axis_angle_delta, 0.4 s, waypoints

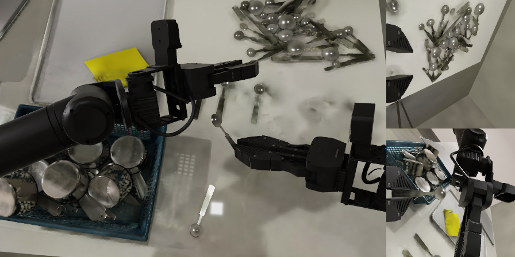R 334 -40 166, 22 90 -38, 78 -39 -49, 11. L 510 -41 162, 51 -71 -47, -35 -68 65, 38. Camera 154 39 782, 33 3 -95, 8 -100 0

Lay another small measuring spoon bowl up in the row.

right position: 9.3 -1.9 5.9; rotation: 0.86 0.29 -0.42 26.6; gripper: 0.0
left position: 0.9 4.2 7.2; rotation: -0.96 -0.10 -0.24 24.2; gripper: 3.7
